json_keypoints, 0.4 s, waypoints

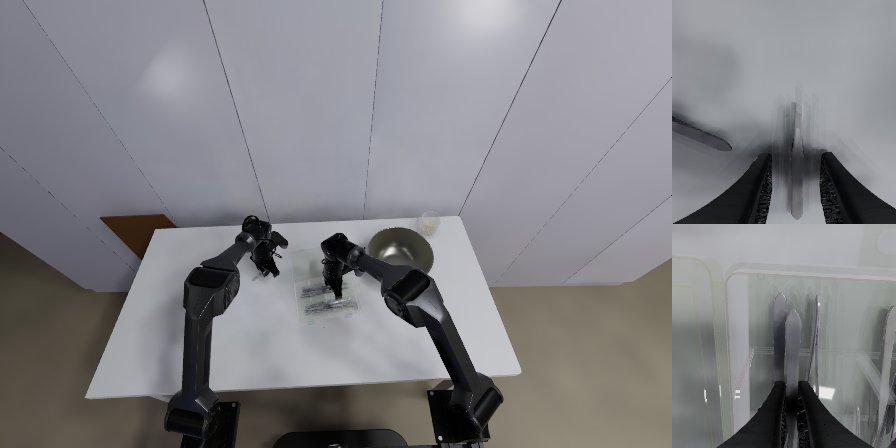R 368 1 25, -2 7 -100, -98 -20 1, 6. L 443 235 15, -6 16 -99, -76 -65 -6, 25. Camera -85 -7 913, 62 -1 -78, -4 -100 -1
{"right": {"points": [370.6, -7.0, 144.6, 380.8, 3.8, 24.9, 355.2, -1.4, 25.1]}, "left": {"points": [449.3, 216.4, 133.0, 425.3, 220.5, 13.3, 459.8, 249.8, 16.0]}}

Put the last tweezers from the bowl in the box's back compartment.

{"right": {"points": [370.1, -7.9, 145.9, 377.4, 2.7, 26.2, 357.8, -1.3, 26.3]}, "left": {"points": [449.4, 216.4, 133.0, 426.6, 221.6, 13.4, 458.5, 248.7, 15.8]}}
